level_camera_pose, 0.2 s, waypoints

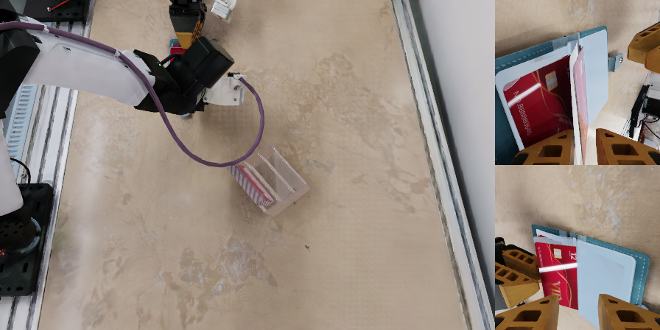R -95 702 542, 5 68 73, -8 73 -68, 24. L -126 715 642, -5 56 -83, -8 -83 -55, 11. Camera 753, 1 90 44, 100 -1 0
R476675386505568573492573432024 L469679411495556417492417445011

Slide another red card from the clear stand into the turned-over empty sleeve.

R476675386505568573492573432023 L468680410493554416497416446010
